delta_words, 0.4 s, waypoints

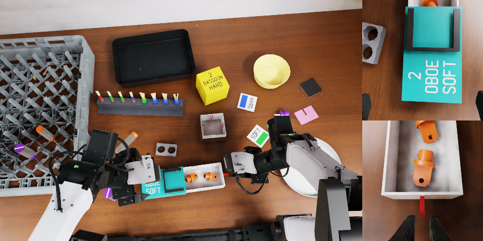R 140 873 175, -65 75 -9, -14 -1 99, 15. L -115 813 149, 48 87 12, 18 4 -98, 92. Camera 915, -1 93 36, 100 1 0

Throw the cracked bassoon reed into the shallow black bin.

R left 1 up 1 away 1 tipleft 1 open 1 L right 9 up 3 away 55 tipaway 7 ccw 13 tipleft 5
